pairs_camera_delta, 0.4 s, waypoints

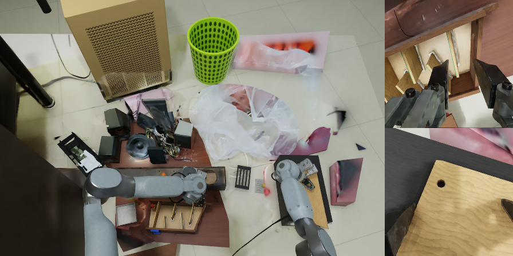R 605 263 1432, 62 26 74, 33 77 -55, 97. L 11 367 1333, 1 48 88, 92 34 -20, 27. Camera 1528, -2 -48 -88

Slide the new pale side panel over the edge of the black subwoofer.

R: position x=-1 y=+34 z=-19 rotation rx=+0.1 ry=-0.3 rz=+0.0 grip=-4 | L: grip=+1
